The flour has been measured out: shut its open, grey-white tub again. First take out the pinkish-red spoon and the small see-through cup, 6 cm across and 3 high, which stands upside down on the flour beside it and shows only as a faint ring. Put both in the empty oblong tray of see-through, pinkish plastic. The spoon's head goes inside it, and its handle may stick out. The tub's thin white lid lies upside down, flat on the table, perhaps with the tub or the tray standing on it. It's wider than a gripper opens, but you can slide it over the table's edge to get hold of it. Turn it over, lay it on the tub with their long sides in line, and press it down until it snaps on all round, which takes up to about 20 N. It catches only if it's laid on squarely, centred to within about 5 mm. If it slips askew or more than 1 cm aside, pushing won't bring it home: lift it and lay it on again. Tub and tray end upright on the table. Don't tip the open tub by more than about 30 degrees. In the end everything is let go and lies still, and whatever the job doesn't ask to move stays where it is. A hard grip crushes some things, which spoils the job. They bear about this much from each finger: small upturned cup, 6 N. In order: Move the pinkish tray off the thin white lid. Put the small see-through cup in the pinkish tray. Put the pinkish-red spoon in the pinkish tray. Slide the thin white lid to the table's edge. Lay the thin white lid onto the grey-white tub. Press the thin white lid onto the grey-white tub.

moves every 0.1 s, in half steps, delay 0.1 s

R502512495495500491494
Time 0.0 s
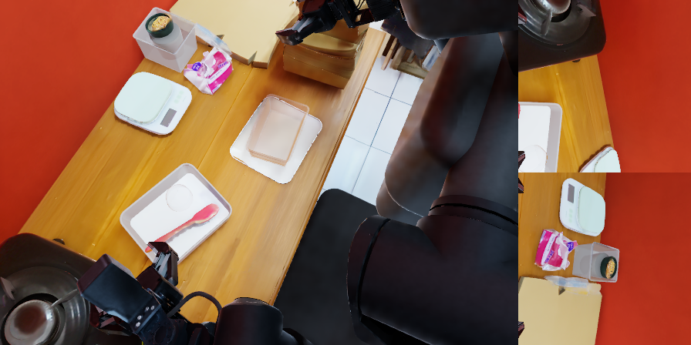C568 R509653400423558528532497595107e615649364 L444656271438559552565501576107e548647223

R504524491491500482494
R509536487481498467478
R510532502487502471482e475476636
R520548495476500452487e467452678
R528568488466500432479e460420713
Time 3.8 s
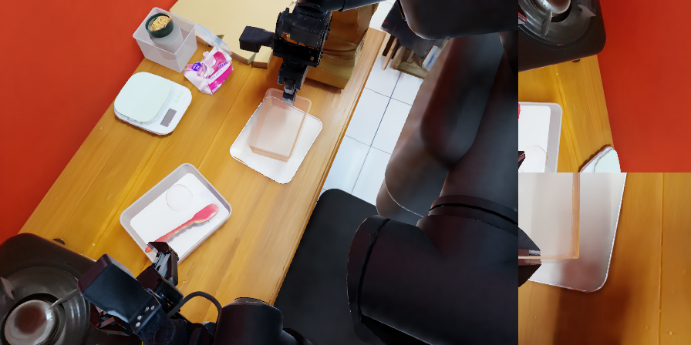C568 R518697378496599487535513593003e589631410 L444656271438559552565501576107e548647223

R400480510503508501498
R380490507501510502498
R373494501499512503498
R373492501499512503498e389478475
R377494501499510503498e391468475
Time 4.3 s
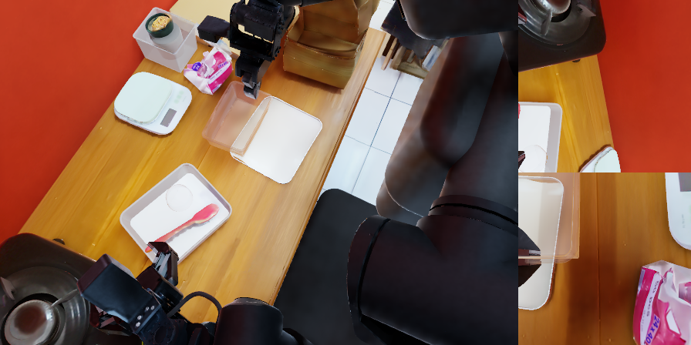C568 R493695380495599488544513589003e569629408 L444656271438559552565501576107e548647223

R380494507504510503498
R422506501501506502498
R464518496
R491516500
R496502497
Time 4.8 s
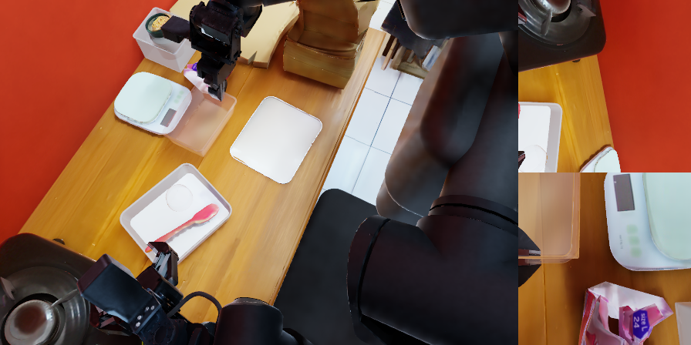C568 R475698381494599489549513586003e551624402 L444656271438559552565501576107e548647223

R496496497
R497496499
R497496499
R497496499
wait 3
R499506498
R499514498
R500526500
R502536499
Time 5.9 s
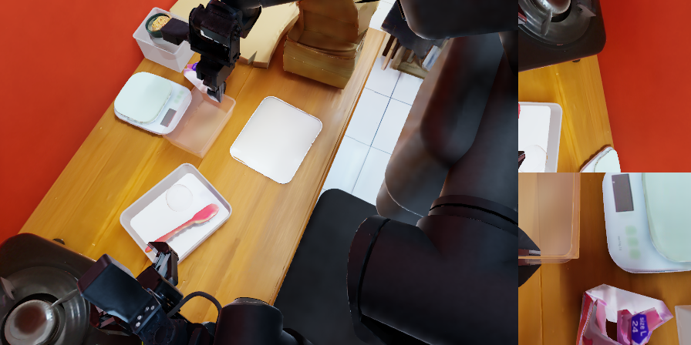C568 R474700381493599488549514586003e550624401 L444656271438559552565501576107e548647223

R503534501
R502528499
R502518499
R502512499
R501506502502500499522
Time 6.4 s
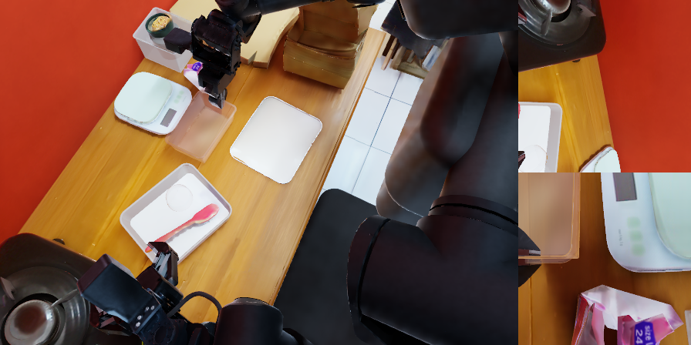C568 R474706380493599488549514586003e548624399 L444656271438559552565501576107e548647223

R501502502502500499522
R501502502500500500517
hold
hold
hold
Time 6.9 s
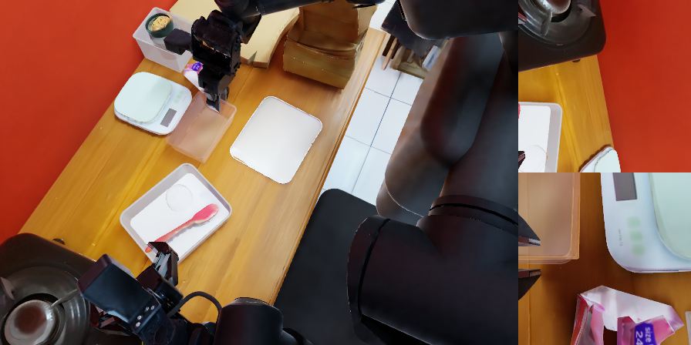C568 R474706380493599488549514586023e549624400 L444656271438559552565501576107e547646223

hold
R502484504 L503510514496504496500
R503466505 L506522530491508491500
R506430508502500504500 L509542567481516485490
R511404512503500505500 L514560594471524479490
R530396523514498524500 L517568614471532479484
R523440520514498522500 L508536574481520485490
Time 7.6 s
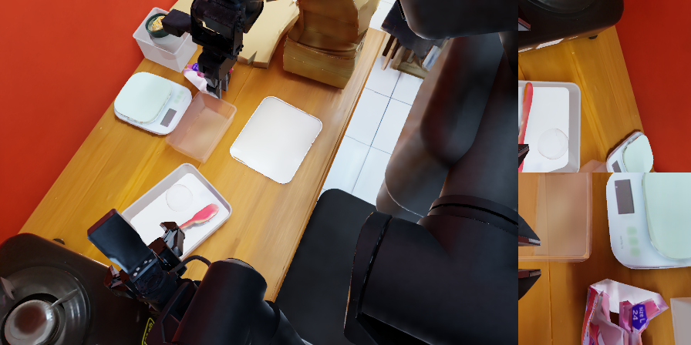C568 R475691383490599492548512587023e556623405 L448667285454574548574503567097e532646221

R542442517515494526500 L512540572478516482494e346432470
R556420526528494542500 L515560591466520472490e295406489
R573402533534492554500e659470566 L518578616453528465491e256394540
R589410529534490554516e667448557 L521586622452528466491e277408577
R594416535535490552516 L516594615453524470495e310422603
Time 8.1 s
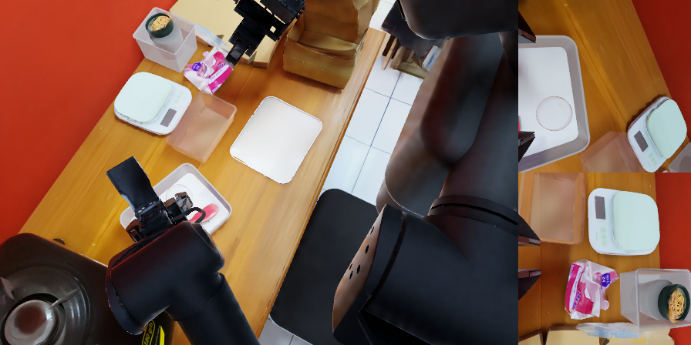C568 R486669390453587513540508591026e584619418 L452680304471585545584500555082e511641224

R603432535531490545540 L502582580461516481500e360436586
R613448537529492539540 L489560546477506494500e422456553
R596474526521494523540 L489526514492502502500
R575498511513494507540 L498506501
R538504505505498502529
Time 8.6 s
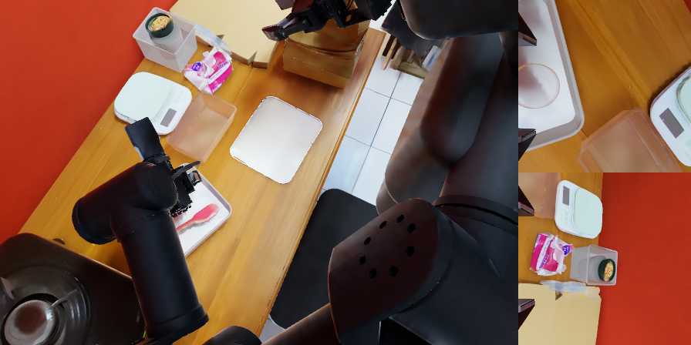C568 R507652400423557528533498594091e617592426 L454694318484594530588500547078e488631236

R518510500501498497516 Le491488496
R503504496 Le491490496
R502500499 L495500498
hold
hold
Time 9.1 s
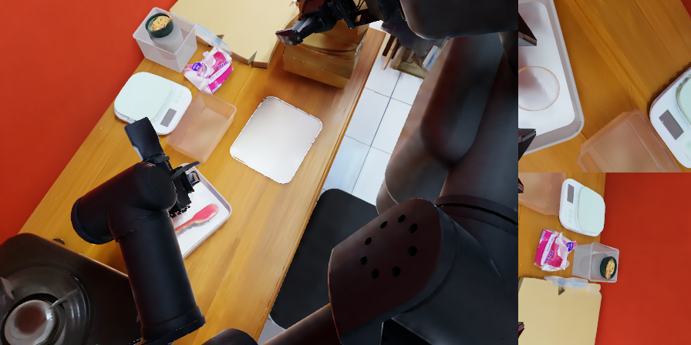C568 R509653400423557528532497595107e618586427 L453694318483594530588501547078e487630236

hold
hold
hold
hold
L500520500
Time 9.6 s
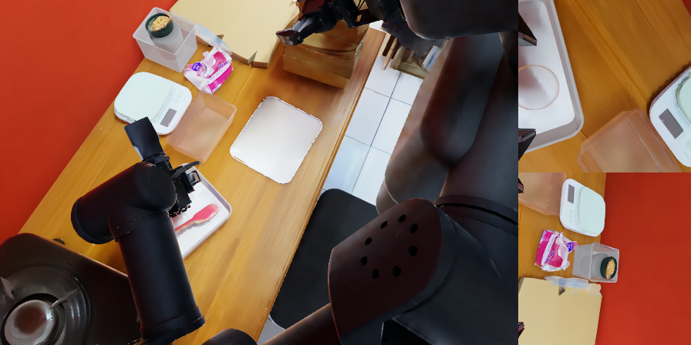C568 R510653400423558528532497595107e618586427 L453694318484594530588500547078e487630236

L500540500
L504558498499500498495
L506566499499502498495e497498499
L509552495498502496495e497496499
L504534494497500499495
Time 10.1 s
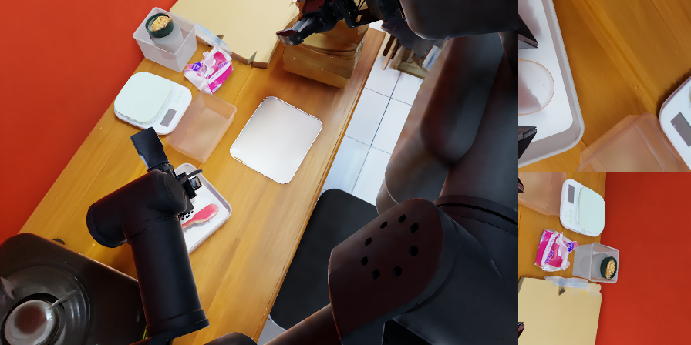C568 R510653400423558528532497595107e618586427 L453705319484594531588500547074e488630235

L498514501500500500495
L505506502500500500495
L503502501500500500495
L504502503500500500495
L504502503500500500495
